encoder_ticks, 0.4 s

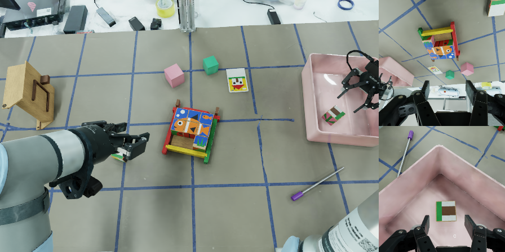R joints 55 -58 82 -88 -79 -161, 558 -533 92, -27 41 -87, 83 55 0, 65. L joints -91 -63 -136 -37 66 198, 395 125 293, 50 -42 -76, 49 86 -15, 65. Camera 177 -20 801, 41 3 -91, -2 -100 -4
2678,1392,2987,1045,1150,214,65,1014,1329,505,1628,2798,4305,65

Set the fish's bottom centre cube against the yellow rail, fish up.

2684,1404,3046,974,1152,219,65,1014,1329,505,1628,2798,4305,65
